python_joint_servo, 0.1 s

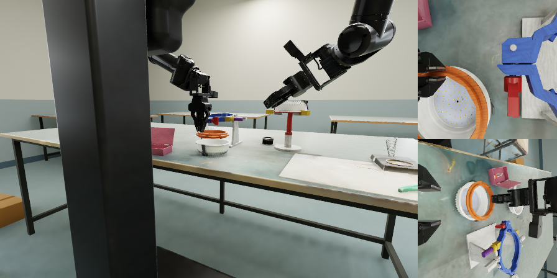R joints 46 -107 19 -104 -48 -41 28, 270 -293 205, 14 81 -57, 99 -17 0, 39. L joints 105 158 61 -110 156 -6 65, 290 4 95, 0 1 -100, -1 -100 -1, 7. Camera -479 -451 212, 87 47 -18, 47 -88 0
right.servo_j([0.799, -1.874, 0.339, -1.808, -0.840, -0.720, 0.481])
right.gripper.move(0.039)
left.servo_j([1.831, 2.753, 1.067, -1.916, 2.727, -0.111, 1.127])
left.gripper.move(0.007)

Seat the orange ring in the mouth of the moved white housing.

right.gripper.move(0.040)
left.servo_j([1.849, 2.739, 1.063, -1.914, 2.707, -0.115, 1.081])
left.gripper.move(0.000)
